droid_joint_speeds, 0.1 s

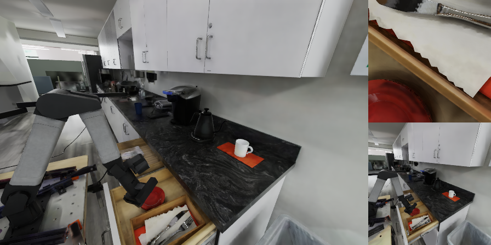R joints -2 118 38 13 12 57, 319 -9 106, 37 -22 -90, -83 -51 -22, 32. Camera 230 -480 664, 51 78 -36, 84 -54 3

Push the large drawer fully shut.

[0.02, -0.62, 0.06, -0.68, -0.01, 0.01, 0.57]
